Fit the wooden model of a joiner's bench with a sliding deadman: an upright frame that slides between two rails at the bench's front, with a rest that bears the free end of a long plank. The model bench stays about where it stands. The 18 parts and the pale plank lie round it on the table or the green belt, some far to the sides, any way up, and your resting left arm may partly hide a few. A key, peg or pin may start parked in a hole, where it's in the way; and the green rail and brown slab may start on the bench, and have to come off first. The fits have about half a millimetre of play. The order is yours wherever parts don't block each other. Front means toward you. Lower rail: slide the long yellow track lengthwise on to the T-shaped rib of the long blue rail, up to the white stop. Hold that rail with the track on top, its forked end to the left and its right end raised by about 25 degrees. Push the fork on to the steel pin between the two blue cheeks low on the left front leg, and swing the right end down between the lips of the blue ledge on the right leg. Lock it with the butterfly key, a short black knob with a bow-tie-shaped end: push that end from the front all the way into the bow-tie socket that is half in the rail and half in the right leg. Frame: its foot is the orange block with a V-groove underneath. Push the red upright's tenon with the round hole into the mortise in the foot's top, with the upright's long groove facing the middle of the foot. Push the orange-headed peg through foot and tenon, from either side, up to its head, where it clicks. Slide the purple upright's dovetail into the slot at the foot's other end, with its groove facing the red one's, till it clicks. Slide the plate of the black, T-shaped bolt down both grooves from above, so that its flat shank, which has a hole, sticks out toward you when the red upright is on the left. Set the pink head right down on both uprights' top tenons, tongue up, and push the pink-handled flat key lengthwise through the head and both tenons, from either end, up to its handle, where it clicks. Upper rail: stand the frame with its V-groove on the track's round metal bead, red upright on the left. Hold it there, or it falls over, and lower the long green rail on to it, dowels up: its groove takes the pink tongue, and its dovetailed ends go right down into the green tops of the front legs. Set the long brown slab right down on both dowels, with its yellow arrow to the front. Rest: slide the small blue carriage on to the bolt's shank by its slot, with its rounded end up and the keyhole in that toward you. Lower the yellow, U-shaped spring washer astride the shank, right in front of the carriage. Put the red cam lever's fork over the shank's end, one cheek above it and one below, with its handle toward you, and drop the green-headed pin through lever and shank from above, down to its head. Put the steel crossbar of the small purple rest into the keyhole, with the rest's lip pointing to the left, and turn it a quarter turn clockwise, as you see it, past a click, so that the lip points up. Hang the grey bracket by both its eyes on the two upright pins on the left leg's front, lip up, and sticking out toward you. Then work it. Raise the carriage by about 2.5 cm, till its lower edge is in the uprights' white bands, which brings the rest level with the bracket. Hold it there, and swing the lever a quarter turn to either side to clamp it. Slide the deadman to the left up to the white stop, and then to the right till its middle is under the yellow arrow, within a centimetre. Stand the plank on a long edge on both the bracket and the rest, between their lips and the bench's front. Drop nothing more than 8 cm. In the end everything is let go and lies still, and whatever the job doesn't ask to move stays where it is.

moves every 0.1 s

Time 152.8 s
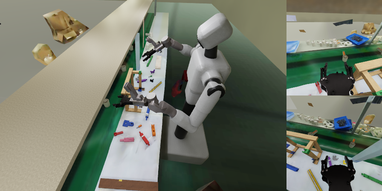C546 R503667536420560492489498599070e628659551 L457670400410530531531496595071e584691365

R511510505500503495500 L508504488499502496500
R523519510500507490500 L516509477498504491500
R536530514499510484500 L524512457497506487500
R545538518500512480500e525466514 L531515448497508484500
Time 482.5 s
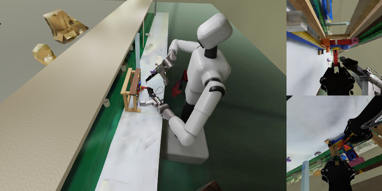C546 R511693483436576510451469419013e582637552 L514702469458498591503400500015e566671337

R487479470520477504490
R488482472519478504490
R490487474518479503490
R492496482514483502490
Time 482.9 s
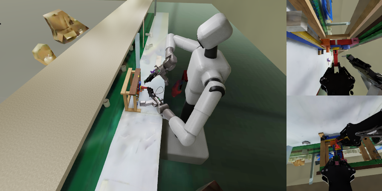C546 R507687472430571508479491403013e568623544 L514702469458498591503400500015e566671337

R494503488512486502490
R493508496507492501490e490480489
R490509499504496500490e491478490
R488504503503498501490
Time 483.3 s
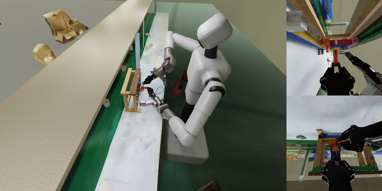C546 R503690470428569507490500400013e564617540 L514702469458498591503400500015e566671337

R491504501
R496503501
R499502500e498492497
R501502500e498492497
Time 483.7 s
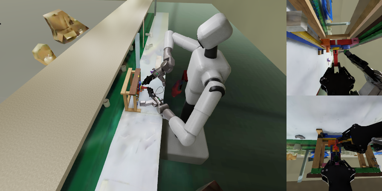C546 R501691470428569507491500400013e563616539 L514702469458498591503400500015e566671337

hold
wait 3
R501502500
R501503500
R501503500
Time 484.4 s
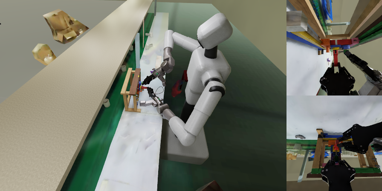C546 R502691470428569507491500400013e563614539 L514702469458498591503400500015e566671337

R500503500e496486493
R500503500e495483491
R499500501
R500502500
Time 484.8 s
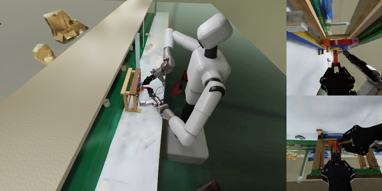C546 R502692470428569507491500400013e562610537 L514702469458499591503400500015e566671337

R500503500
R500505500e495490491
R500507500e494488490
R500507500
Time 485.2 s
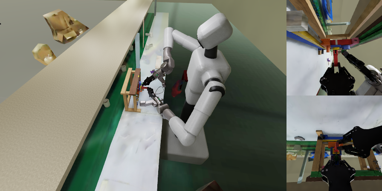C546 R501694470428569507491500400013e561608535 L515702469458499591503400500015e566671337

R500508500
R500508500
R501508500
R501506500e496497494
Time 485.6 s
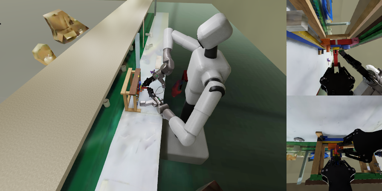C546 R501697470428569507491500400013e560609534 L515702469458499591503400500015e566671337

R501505500e496496494
R500503500
R500503500
R501502500
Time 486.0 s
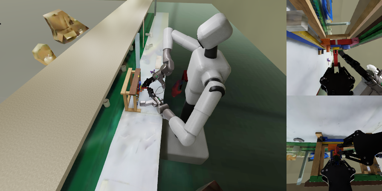C546 R501698470428569507491500400013e559608533 L515702469458499591503400500015e566671337

R501502500
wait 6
R500500499500501500514 L500500500500500500514
R500500499500501500513 L500500500500500500513
R500500500500500500510 L500500500500500500511
hold
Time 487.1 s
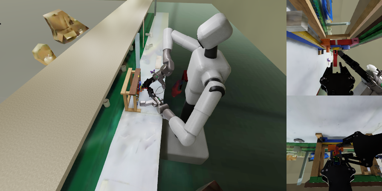C546 R502699470428569507490500400025e559608532 L515702469458499591503400500027e566671337

hold
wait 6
R507493499
R514487498
R518483497
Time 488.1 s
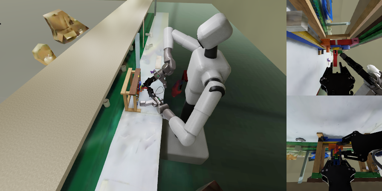C546 R505695470428569507490501400025e560606533 L515702469458499591503400500027e566671337

R518482498498500500500
R510489500492501500505
R502497503488502501505e516500520
R499502508483504501500e525510529 L502500495
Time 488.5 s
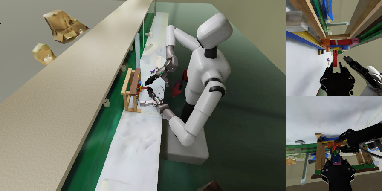C546 R508691469427569501490490401029e564605538 L515702469458499591503400500027e566671337

R499503509480504500500 L505500489
R499505512476505500500 L507502484e512497487
R499505512473505500500 L509503482e513497486
R500507516472506499500e555534534 L507502484
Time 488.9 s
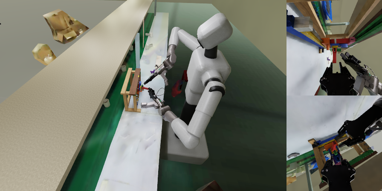C546 R507691472426563477486452413029e583614554 L517702463458498591503400499027e569670332

R500508518473507499500e554532527 L506502487
R502511529473508499500 L504502492
R506514538473508498500 L503502494
R512518554483510496500 L502502496
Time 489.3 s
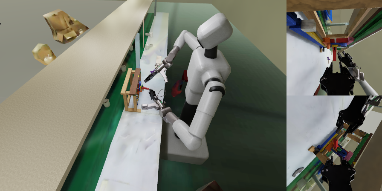C546 R508694482424552461480424439029e605623562 L518702461458498591503400499027e571669330

R518520562493510495500 L501502498
R521517563502508495500 L501502499
R523516563509507495500
R522513562512506495500
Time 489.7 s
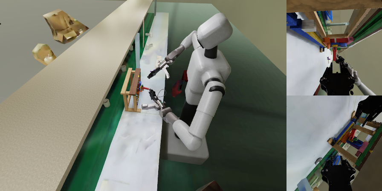C546 R517702507425559471468429437029e627624563 L519702460458498591503400499027e571668330

R522513560513506495500
R522511561515506495500
R524512560517505494500e527490492
R524513560517504494500e520486494
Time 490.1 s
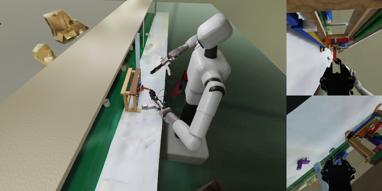C546 R526706531428568490460447425029e641622559 L519702460458498591503400500027e571668330

R527517558517504493500
R528517560518505493500
R526514559518504493500
R522512549514504494500
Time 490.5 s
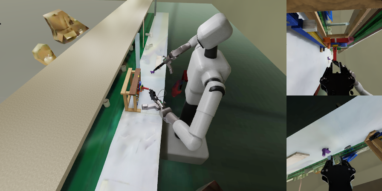C546 R536712554434574512452471417029e647619557 L519702460458498591503400500027e571668330

R518510540512503496500e501490499
R513507527508502497500e498490501
R511507518505501497500
R505503508
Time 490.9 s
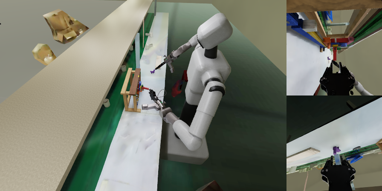C546 R541714564437575521450482416029e647617557 L519702460458498591503400500027e571668330

R502501504
hold
hold
R495508503499501502500
R491513505499502503500
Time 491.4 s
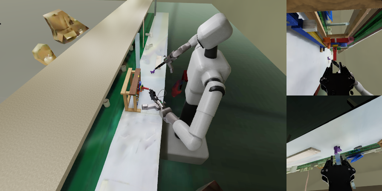C546 R539715566436574522449481416029e646617558 L519702460458498591503400500027e571668330

R491516503
R495510500499500501500
R495508500
R495508501
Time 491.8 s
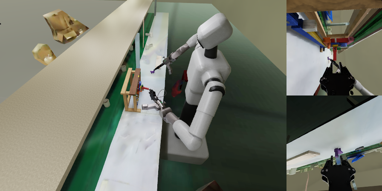C546 R537719567435573522449479417029e642618559 L519702460458498591503400500027e571668330

R494508500
R495507500
R495507500
R495507500
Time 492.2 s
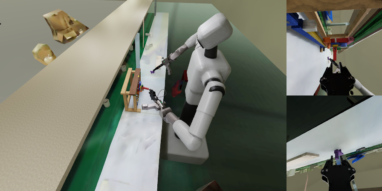C546 R535722567435573522449479417029e638620560 L519702460458498591503400500027e571668330

R495507500
R497504499
R499502499
R500501499500500499471
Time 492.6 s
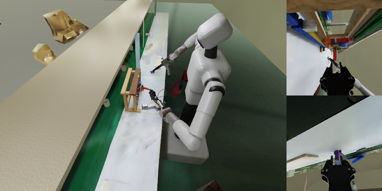C546 R534723568435573522449480417023e636620561 L519702460458498591503400500027e571668330

R500501499500500499471
R499501498499500500483
R499501498499500500485
R499501499500500500485
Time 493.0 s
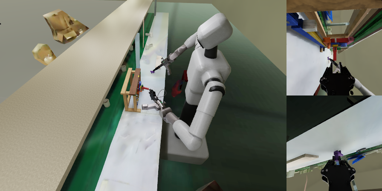C546 R534723567435573522449479417016e637620561 L519702460458498591503400500027e571668329

R500500499500500500485
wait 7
R500491500 L505499495501501506511
R501481501 L511498490501503513511
R499473500 L517501482501504520508
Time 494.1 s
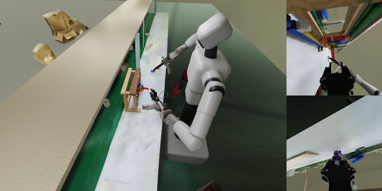C546 R535719567436574521448480417016e639619560 L522700458462491592518402497037e572667328

R498472498 L521500478502505525500
R497479485500496499490 L519501475499505525500
R498487475499493497490 L514499474496505525500
R498489461499489495490 L501493472490504524500
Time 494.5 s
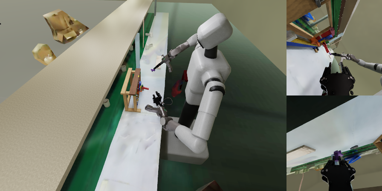C546 R535712559438577516454481413016e643618559 L530700448476482595552415497038e573663324

R498488454499487494490 L489489472484502522500
R496485444498484493490 L489481477484505522500
R495483439498483492490e485498505 L495476484486509522500
R492480436499481494490e479500507 L505475493491513522500
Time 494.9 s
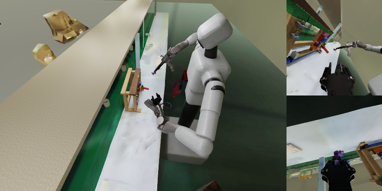C546 R534706537445584502472484405016e640619560 L529694440490498599576436506038e572650316

R495482435499480494490 L514474499495516521500
R493479437499480494490 L511477502494516521500
R489475438500479496490 L503479502493515522500
R486473438500478497490 L485482502489511523500
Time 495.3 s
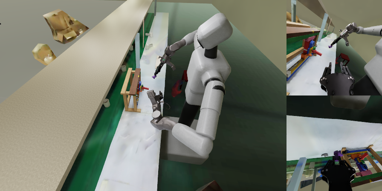C546 R533699512456589487498485401016e627622562 L533687440512510599592461493038e570645315

R487472438499477497490 L470485501486507523500
R484471440500477499490 L465486500487504520500
R483472442501478499490 L467488500489502516500
R483474439502478499490 L476492501493501511500
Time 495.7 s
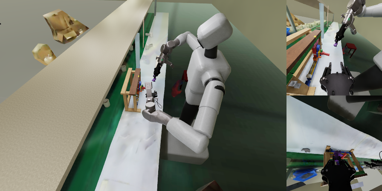C546 R528689488466591475529485405016e605625562 L521684439513531594598484492038e565641316

R482475439503478500490e428509481 L484493501496500508500
R481480438507477501490e423504470 L492496501498500504500
R480486436509478501490 L497496501
R482491445510481502490 L499497502
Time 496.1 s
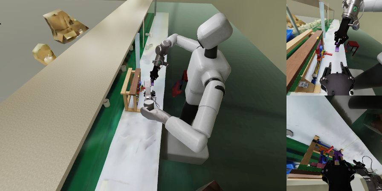C546 R521682465474593476556495417016e576625550 L518683439511535593599488493038e564640317

R484494456510485503490 L499498501
R489497471508490502490e467475470 L500498501
R493498480505493501490e480474479 L499498501
R494498492503497502490 L499498501
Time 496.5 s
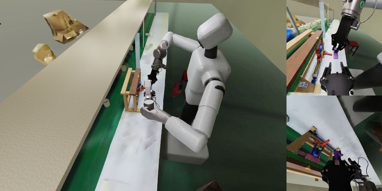C546 R518681454474595482566503425016e563618540 L518683439511535593599488493038e564641317

R497499497 L499498501
L499498501
L499498501
L500498501
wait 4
L501502509500500502500
L501504516499500503500
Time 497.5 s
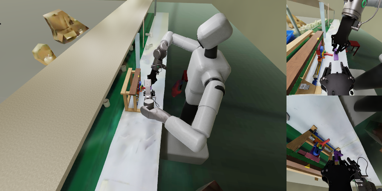C546 R517681454474595482567504426016e563617539 L518683441510535593599491493038e563641317

L504504517499501502500
L503503510
L502503507
L501504508
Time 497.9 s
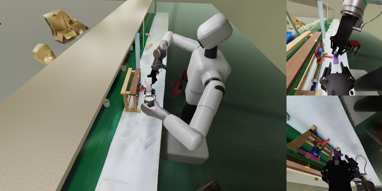C546 R517681454474595482567504426016e563617539 L519684446510536593599492492038e560643320

L501505508
L501505507
L501505506
L502505506
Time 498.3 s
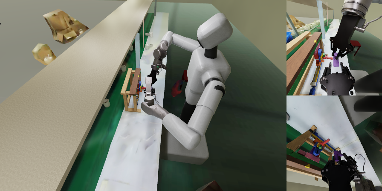C546 R517681454474595482567504426016e563617539 L519685449510535593599493492038e559644321

L502505506
L501504503
L501504501
L501503499499500500462
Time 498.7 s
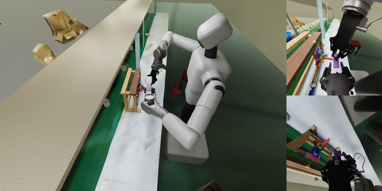C546 R517681454474595482567504426016e563617539 L519686450510536593599493492032e558645322

L501503500499500500462
L501502500499500500476
L500502499500500500478
L500502499500500499478
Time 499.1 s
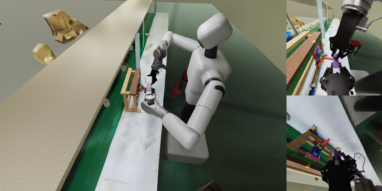C546 R517681454474595482567505426016e563617539 L519686450510536593599493492024e558645322

L500502499500500499478
L500502500
L500502500
L500502499
L500502499
L501502499
L501502499
L500502499
L500502499
L501502499
L501502499
L500502499
L500502499
L501502499
L501502499
L500502499
L500502499
L500502499
L500502499
L500502499
L500502500
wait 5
R500500500500500500515
R500500500500500500515
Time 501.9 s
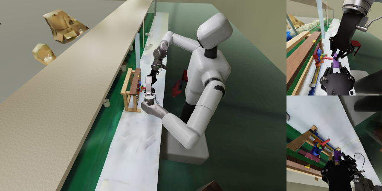C546 R517681454474595482567505426022e563617539 L519686450510536593599492492024e558645322

R500500500500500500512
L501498500
L501498500
L501498500
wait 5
